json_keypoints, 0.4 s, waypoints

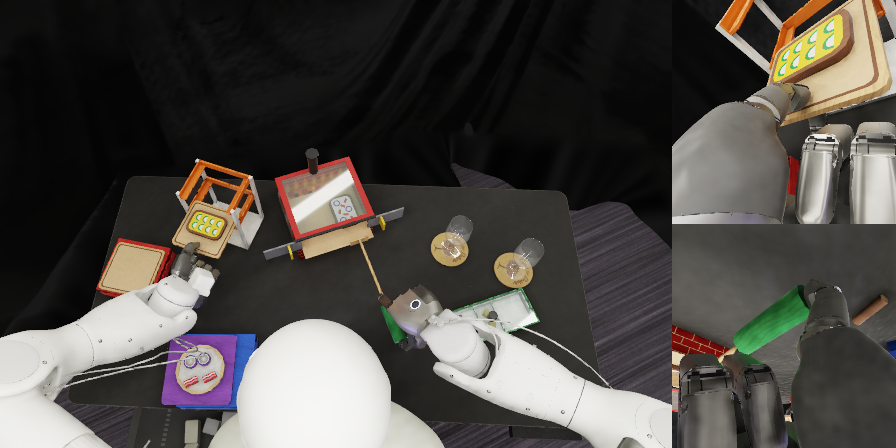R 368 -130 131, 14 3 -99, -92 -37 -14, 80, tips -59 -53 202, -59 -148 199, -28 -76 99, -8 -78 93, 10 -84 81. L 536 332 121, 98 -17 -7, -8 -4 -100, 4, tips -38 93 193, -37 104 193, -19 77 101, 2 79 94, 20 86 84. Camera 63 -15 1165, 46 2 -89, 4 -100 -1
{"right": {"points": [351.8, -132.6, 250.1, 414.0, -111.3, 138.0, 322.1, -147.8, 124.4], "thumb": [-59.5, -52.6, 202.1], "index": [-59.5, -147.7, 198.8], "middle": [-27.8, -76.1, 99.2], "ring": [-7.7, -78.0, 92.5], "little": [10.1, -84.4, 81.4]}, "left": {"points": [417.7, 353.0, 129.0, 534.7, 331.6, 108.7, 536.5, 332.5, 132.6], "thumb": [-37.5, 92.6, 193.0], "index": [-37.0, 103.8, 192.8], "middle": [-18.6, 77.3, 100.8], "ring": [1.5, 79.3, 94.2], "little": [19.6, 85.6, 83.6]}}

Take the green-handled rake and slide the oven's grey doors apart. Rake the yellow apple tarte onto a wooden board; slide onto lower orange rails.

{"right": {"points": [351.9, -132.7, 250.1, 394.1, -119.3, 135.0, 342.1, -139.9, 127.4], "thumb": [-59.5, -52.5, 202.1], "index": [-59.4, -147.6, 198.8], "ring": [-7.8, -78.1, 92.5]}, "left": {"points": [463.8, 335.9, 128.6, 580.8, 314.1, 110.2, 582.4, 314.9, 130.1], "thumb": [-37.6, 92.5, 193.0], "index": [-37.0, 103.7, 192.8]}}
